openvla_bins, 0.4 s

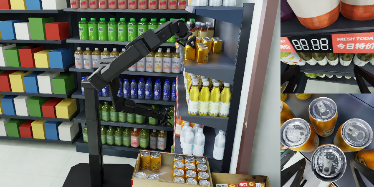R 305 -297 1513, 53 63 57, 53 29 -80, 83. L 267 250 2140, 86 46 24, -3 50 -86, 99. Base. Camera 324, 0 -94 -34

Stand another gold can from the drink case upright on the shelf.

129 128 128 128 129 128 216 128 128 128 128 128 128 253 128 128 128
